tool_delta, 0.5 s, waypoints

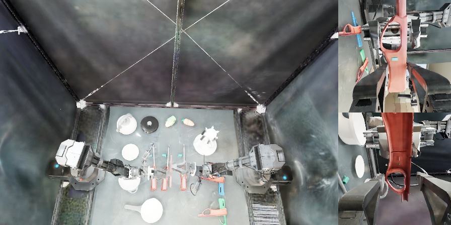R 51 1090 206, -100 0 1, 0 -100 0, 48. L 35 1090 170, 100 3 -1, 3 -100 -1, 29. Camera 1264, 3 91 42, 100 -3 0

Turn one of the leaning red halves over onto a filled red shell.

R501495471501500500499 L501498473499500500490
